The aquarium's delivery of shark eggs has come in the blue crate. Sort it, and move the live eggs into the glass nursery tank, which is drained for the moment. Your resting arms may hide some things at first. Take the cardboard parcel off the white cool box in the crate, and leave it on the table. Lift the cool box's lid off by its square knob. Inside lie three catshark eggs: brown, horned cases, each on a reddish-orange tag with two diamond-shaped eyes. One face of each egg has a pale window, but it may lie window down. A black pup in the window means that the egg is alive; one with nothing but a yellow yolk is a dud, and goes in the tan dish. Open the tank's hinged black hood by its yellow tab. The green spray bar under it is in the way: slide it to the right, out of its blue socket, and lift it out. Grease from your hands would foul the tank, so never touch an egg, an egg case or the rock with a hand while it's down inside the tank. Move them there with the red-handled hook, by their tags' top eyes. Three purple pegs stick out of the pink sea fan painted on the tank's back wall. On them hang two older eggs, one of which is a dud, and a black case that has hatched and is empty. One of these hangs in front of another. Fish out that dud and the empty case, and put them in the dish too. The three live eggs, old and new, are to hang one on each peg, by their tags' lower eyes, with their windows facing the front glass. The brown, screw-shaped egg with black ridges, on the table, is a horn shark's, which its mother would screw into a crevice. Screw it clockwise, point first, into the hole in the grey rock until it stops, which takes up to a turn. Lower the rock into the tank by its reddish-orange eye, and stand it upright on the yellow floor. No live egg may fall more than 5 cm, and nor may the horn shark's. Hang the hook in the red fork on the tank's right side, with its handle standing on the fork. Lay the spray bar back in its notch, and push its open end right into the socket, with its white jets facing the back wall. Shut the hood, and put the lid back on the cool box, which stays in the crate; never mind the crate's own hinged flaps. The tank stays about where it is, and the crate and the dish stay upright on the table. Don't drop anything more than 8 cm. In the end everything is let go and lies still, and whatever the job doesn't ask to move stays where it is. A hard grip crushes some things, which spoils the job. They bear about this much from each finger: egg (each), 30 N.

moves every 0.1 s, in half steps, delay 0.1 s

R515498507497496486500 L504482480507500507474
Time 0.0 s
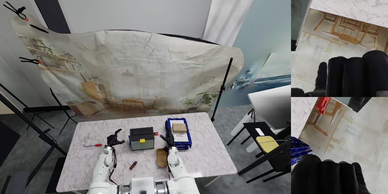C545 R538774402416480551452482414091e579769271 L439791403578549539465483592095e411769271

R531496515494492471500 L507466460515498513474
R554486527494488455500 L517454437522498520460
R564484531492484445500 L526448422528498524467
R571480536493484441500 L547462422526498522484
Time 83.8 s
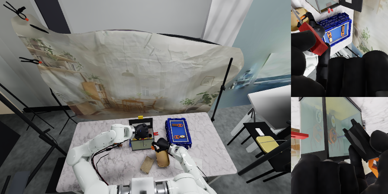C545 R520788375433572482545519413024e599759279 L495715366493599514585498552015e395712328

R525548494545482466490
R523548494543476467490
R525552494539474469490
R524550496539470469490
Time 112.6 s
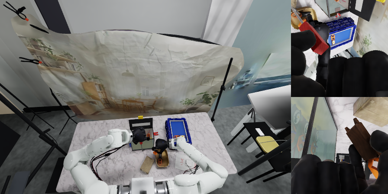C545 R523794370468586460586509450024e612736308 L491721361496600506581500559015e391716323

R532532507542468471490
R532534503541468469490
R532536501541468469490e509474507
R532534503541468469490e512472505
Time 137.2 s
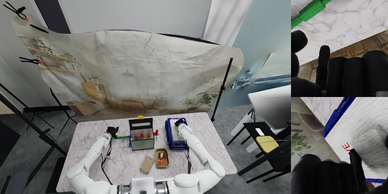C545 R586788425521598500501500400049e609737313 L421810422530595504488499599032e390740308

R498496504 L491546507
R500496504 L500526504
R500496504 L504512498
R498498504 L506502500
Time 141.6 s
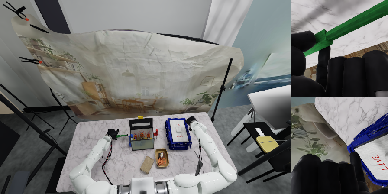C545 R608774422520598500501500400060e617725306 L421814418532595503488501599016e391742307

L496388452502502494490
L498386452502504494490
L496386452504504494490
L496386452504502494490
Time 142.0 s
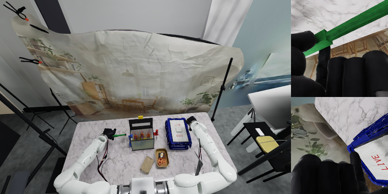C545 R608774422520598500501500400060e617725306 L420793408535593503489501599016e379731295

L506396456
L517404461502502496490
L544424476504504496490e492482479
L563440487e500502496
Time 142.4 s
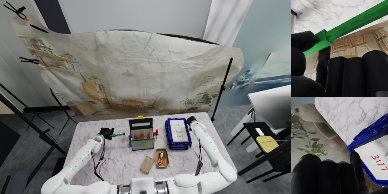C545 R608774422520598500501500400060e617725306 L421775399538593503489501599016e374721287

L595466498
L616480508
L629488513502504496490
L631490513500504496490
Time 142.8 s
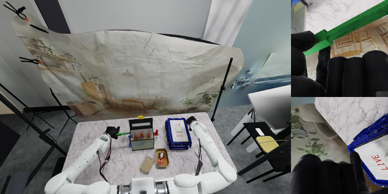C545 R608774422520598500501500400060e617725306 L438770399537593504489500599016e376726291

L631490513
L633490515502504496490
L633490513502504496490
L629492513
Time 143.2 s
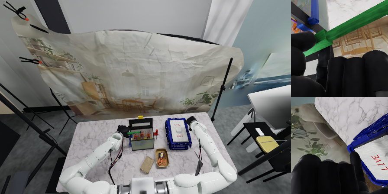C545 R608774422520598500501500400060e617725306 L462770401538593504489500599016e386736305

L629492513e578538571
L629492513e585534569
L621498512
L609504511
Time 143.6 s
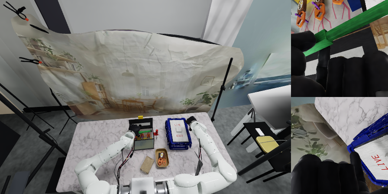C545 R608774422520598500501500400060e617725306 L486770404538592504489500599016e400742318

L568520508
L534530503
L508530503
L508524499
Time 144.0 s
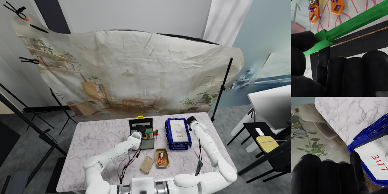C545 R608774422520598500501500400061e617725306 L497775405539592504490500599016e409746323

L506508500e509514493
L506500498e506512495
L506494500
L506492500
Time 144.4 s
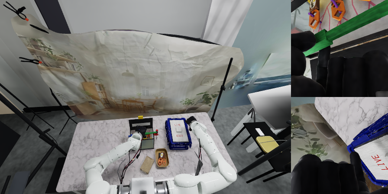C545 R608774422520598500501500400061e617725306 L496778405538592504490500599016e410748322

L508490501
L508492501
L506492502
L502494502
hold
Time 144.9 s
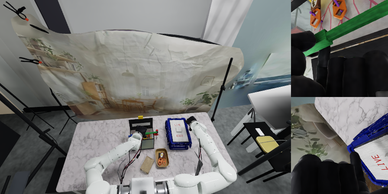C545 R608774422520598500501500400061e617725306 L497777405539592504490500600016e410748322

hold
hold
L500506500
L498512500
L498516500
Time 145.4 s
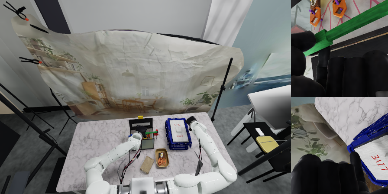C545 R608774422520598500501500400061e617725306 L497777405539592505491499600016e410748322

L494518500
L494518500
L488514497
L482508499
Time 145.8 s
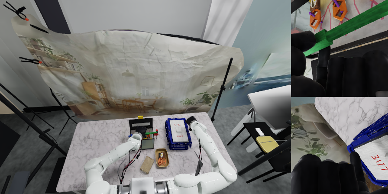C545 R608774422520598500501500400061e617725306 L497779405539592504491499600016e410749321

L480504498
L482504499
L488504497
L492504499
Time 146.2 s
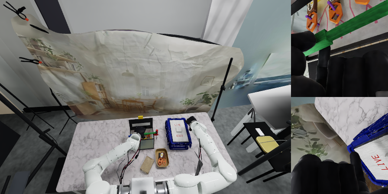C545 R608774422520598500501500400061e617725306 L494780405539592504491499600016e408749320

L496502500
L496504500
L496504500
L496504500
L496504500
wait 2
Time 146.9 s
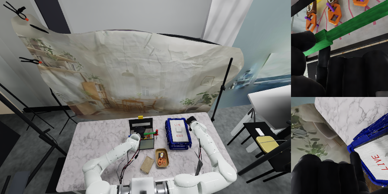C545 R608774422520598500501500400061e617725306 L494780405539592504491500600016e408749319

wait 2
L500504500500500506490
L498508500499500510490
L502508500499500510490
L504508500499502510490
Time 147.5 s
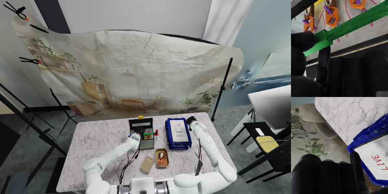C545 R608774422520598500501500400061e617725306 L493781405535594504490500600015e408748320

L502508500499502508490
L500508500501500508490
L494504500
L490504499
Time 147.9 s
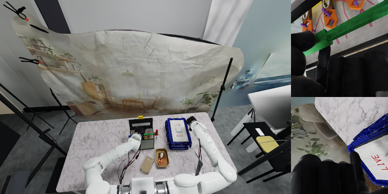C545 R608774422520598500501500400061e617725306 L493783405530595504491499600015e409747322

L486504499
L486502499
L490502499
L494504500
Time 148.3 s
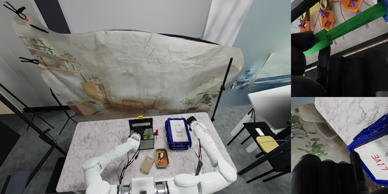C545 R608774422520598500501500400061e617725306 L491783405529595504491499600015e408747321

L494504500
L494502500
L496502500
L496504500
L494504500
L494504500
L496502500498498500520
L496502500498498500520
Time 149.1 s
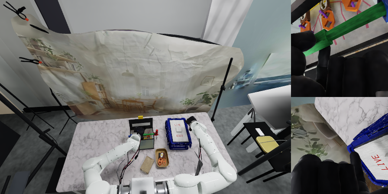C545 R608774422520598500501500400061e617725306 L491783405530595504491499600016e408747321

L494504500498498500510
hold
hold
hold
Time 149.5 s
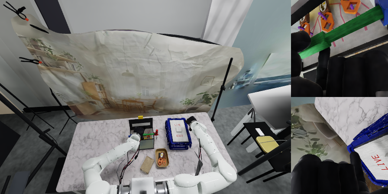C545 R608774422520598500501500400061e617725306 L490783405529595503490500600026e407746321

hold
L502472500
L504444500
L503406512514502501500
L498388522524502502500
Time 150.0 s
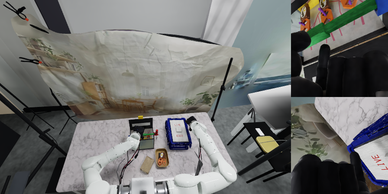C545 R608774422520598500501500400061e617725306 L490776405529596504490499599026e407744322

L494384528532500501500
L491386531538500501500e492486503
L491394537538500501500e496492502
L493402542534500501500
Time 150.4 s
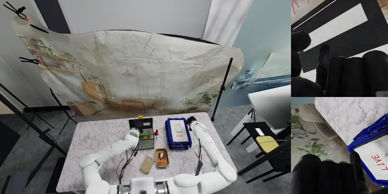C545 R608774422520598500501500400061e617725306 L489754411528592526490476597026e405739325

L491422563520500502500
L489436583506500500500
L492474572
L496506550
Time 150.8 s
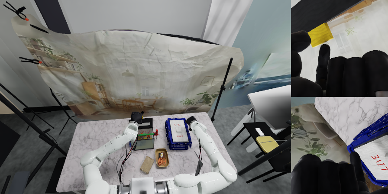C545 R608774422520598500501500400061e617725306 L487740424528589536490465593026e407737328

L500546524
L501560514
L508542477508504501500
L511518443518504499500
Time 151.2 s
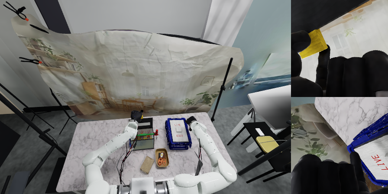C545 R608774422520598500501500400061e617725306 L486746429528588538489463592026e409739327

L513508421524506496500e470542447
L513516415524506496500e473548440
L513528417524506496500
L513536419524506496500
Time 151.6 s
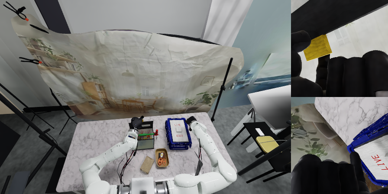C545 R608774422520598500501500400061e617725306 L487747415531578554491446584026e404747318

L513550421522506496500
L510558425522506498500e498554422
L509568435522508498500e509558416
L507576440520506496500
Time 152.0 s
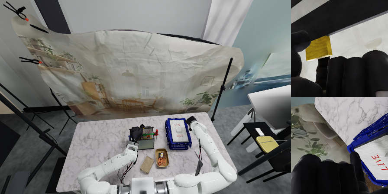C545 R608774422520598500501500400061e617725306 L489754401535565567493430571026e402755305

L504582452522504498500
L507584458524506500500e536548433
L506578472518506499500e543544439
L499566486510502499500
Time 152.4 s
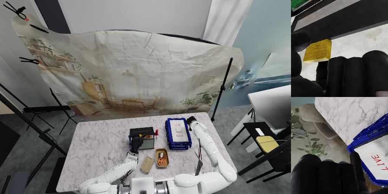C545 R608774422520598500501500400061e617725306 L491768391540551576495418557026e406764292

L498552494510502499500
L502546494512504499500
L502540496508502499500e538522477
L502534498e534520477
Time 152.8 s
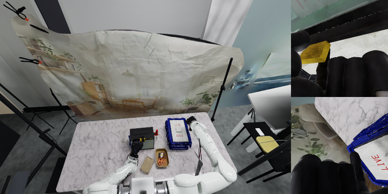C545 R608774422520598500501500400061e617725306 L490778390542543580495413550026e413768288

L500518500
L500506500
hold
hold
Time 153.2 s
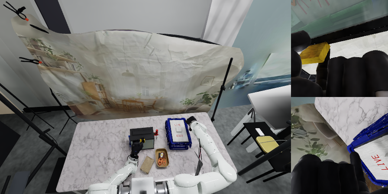C545 R608774422520598500501500400061e617725306 L490781390542543580494413549026e416770285

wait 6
L502492496
L502486494
L496486470
L486488451
L473496440e475494436
